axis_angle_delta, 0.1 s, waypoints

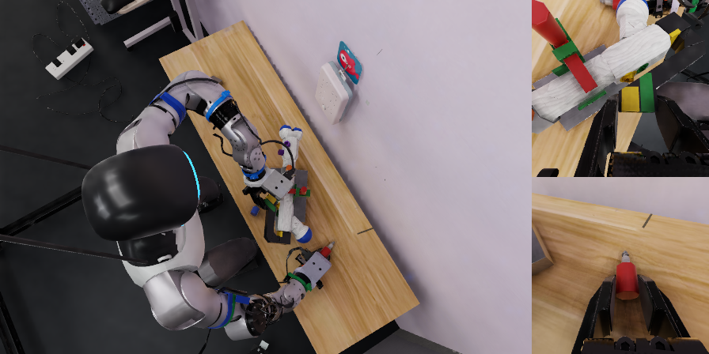R 319 -132 16, 76 43 -49, 50 -87 1, 24. L 216 32 121, 14 -51 -85, -81 -55 20, 36. Camera 148 -161 1067, 8 26 -96, 95 -30 0

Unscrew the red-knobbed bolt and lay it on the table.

right rotation: 0.38 0.69 0.61 0.4; gripper: 3.7
left position: -0.1 0.0 0.0; rotation: -0.15 -0.16 0.98 0.2; gripper: 0.0
